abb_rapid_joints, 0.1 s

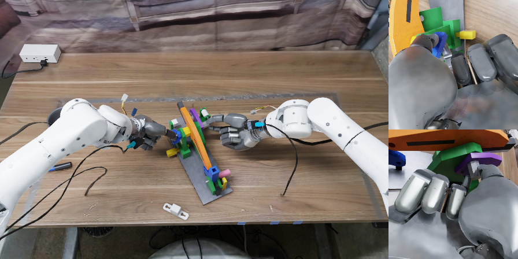R joints -13 -45 -53 -84 112 -48 -25, 587 -32 111, 20 98 -7, 4 6 100, 15, tips -39 -149 233, -39 -176 234, -14 -141 137, 7 -140 130, 21 -146 122. L joints 13 50 52 -108 -62 62 16, 541 75 106, -21 -79 -58, 50 42 -76, 8, tips -53 161 215, -55 178 216, -25 149 131, -6 151 126, 10 156 118. Camera 37 28 877, 57 -1 -82, -3 -100 0
T_ROB_R: MoveAbsJ [-13.2,-44.6,-53.3,-84.0,111.7,-47.6,-24.6], vmax, fine, tool0;
T_ROB_R: g_MoveTo 15.3;
T_ROB_R: Set_thumb [-38.9,-149.0,233.4];
T_ROB_R: Set_index [-38.6,-176.2,234.1];
T_ROB_R: Set_middle [-13.6,-141.1,136.8];
T_ROB_R: Set_ring [7.0,-139.8,130.2];
T_ROB_R: Set_little [20.8,-146.3,122.0];
T_ROB_L: MoveAbsJ [13.1,49.5,52.5,-107.6,-62.4,62.3,16.2], vmax, fine, tool0;
T_ROB_L: g_MoveTo 8.1;
T_ROB_L: Set_thumb [-53.3,161.2,214.6];
T_ROB_L: Set_index [-55.2,177.6,215.6];
T_ROB_L: Set_middle [-24.9,149.4,130.6];
T_ROB_L: Set_ring [-5.8,150.9,125.7];
T_ROB_L: Set_little [10.2,155.9,118.1];

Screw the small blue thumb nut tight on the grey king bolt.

T_ROB_R: g_MoveTo 0.0;
T_ROB_R: Set_thumb [-39.3,-148.3,233.7];
T_ROB_R: Set_index [-38.3,-175.4,233.8];
T_ROB_R: Set_middle [-13.6,-141.1,136.7];
T_ROB_R: Set_ring [7.0,-139.8,130.1];
T_ROB_R: Set_little [20.8,-146.2,122.1];
T_ROB_L: MoveAbsJ [16.8,51.1,52.2,-114.2,-59.8,59.7,23.8], vmax, fine, tool0;
T_ROB_L: g_MoveTo 0.0;
